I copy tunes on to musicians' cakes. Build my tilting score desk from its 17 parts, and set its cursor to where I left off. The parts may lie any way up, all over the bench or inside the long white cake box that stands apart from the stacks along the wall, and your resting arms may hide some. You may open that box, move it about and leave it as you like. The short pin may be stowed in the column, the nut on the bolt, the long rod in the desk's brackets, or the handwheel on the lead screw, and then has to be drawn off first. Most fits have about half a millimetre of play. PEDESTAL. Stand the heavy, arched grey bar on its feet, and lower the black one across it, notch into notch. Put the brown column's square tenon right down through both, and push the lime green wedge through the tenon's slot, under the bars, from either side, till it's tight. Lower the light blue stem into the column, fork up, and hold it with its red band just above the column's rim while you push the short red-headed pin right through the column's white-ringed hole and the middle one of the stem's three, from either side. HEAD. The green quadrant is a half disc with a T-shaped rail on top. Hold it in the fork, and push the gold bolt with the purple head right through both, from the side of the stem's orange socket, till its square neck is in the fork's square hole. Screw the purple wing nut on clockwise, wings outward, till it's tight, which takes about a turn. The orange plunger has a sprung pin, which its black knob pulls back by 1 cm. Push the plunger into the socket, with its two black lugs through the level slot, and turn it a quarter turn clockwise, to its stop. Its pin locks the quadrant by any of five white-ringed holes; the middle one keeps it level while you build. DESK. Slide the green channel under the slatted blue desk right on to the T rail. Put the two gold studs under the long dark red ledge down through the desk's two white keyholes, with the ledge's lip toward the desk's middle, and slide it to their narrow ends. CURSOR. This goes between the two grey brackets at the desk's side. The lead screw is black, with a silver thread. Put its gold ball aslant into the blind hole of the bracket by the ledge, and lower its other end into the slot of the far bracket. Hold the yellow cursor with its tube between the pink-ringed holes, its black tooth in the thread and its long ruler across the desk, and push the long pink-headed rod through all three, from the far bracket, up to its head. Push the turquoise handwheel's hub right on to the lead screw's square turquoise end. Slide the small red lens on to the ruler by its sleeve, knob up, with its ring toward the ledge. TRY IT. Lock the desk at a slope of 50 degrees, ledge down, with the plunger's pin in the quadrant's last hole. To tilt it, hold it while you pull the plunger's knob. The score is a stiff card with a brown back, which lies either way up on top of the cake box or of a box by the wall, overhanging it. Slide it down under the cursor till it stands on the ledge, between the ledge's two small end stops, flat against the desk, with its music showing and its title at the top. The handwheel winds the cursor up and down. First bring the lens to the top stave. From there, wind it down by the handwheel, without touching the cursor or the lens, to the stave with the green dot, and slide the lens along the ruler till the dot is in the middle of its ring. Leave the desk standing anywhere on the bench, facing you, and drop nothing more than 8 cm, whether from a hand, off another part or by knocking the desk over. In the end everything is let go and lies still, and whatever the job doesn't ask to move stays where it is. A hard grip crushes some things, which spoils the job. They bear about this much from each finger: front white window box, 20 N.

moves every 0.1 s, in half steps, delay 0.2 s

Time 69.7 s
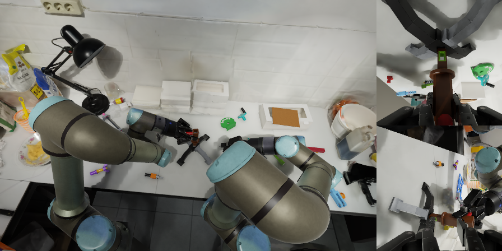C556 R542720371413544520457410510034 L515726389586550503497500600029

L498508498
L498506498
L498506500
L500506500
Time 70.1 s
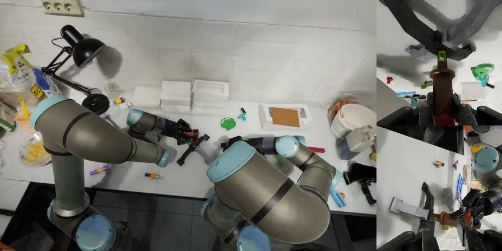C556 R542720371413544520457410510034 L515727389586550503497500600029

L500508500
L500506500
L500508500
L500506500
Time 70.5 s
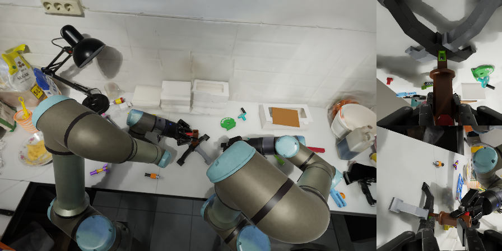C556 R542720371413544520457410510034 L515728389586550503497500600029

L500508500
L498506500
L498506500
L498506500
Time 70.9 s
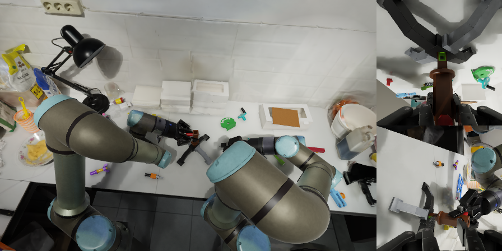C556 R542720371413544520457410510034 L515729389586550503497500600029

L498508500
L498508500
L498506500
L500506500
